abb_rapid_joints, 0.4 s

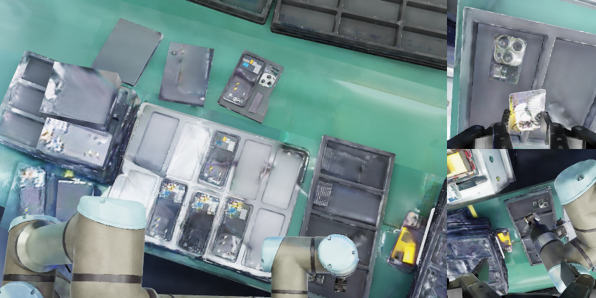R joints 45 -127 110 -94 -71 -42, 374 -327 422, 47 0 -88, -2 100 -1, 88. L joints 33 -53 85 -137 -91 4, 519 -290 64, 13 -22 -97, 87 50 0, 38. Camera 295 -78 1383, 22 15 -96, 58 -82 0
T_ROB_R: MoveAbsJ [45.3,-126.5,109.7,-94.3,-71.0,-41.7], vmax, fine, tool0;
T_ROB_R: g_MoveTo 87.6;
T_ROB_L: MoveAbsJ [33.0,-53.0,85.0,-137.2,-91.4,4.1], vmax, fine, tool0;
T_ROB_L: g_MoveTo 38.5;

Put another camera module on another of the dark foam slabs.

T_ROB_L: MoveAbsJ [41.7,-59.0,93.2,-139.7,-89.9,-1.9], vmax, fine, tool0;
T_ROB_L: g_MoveTo 28.6;
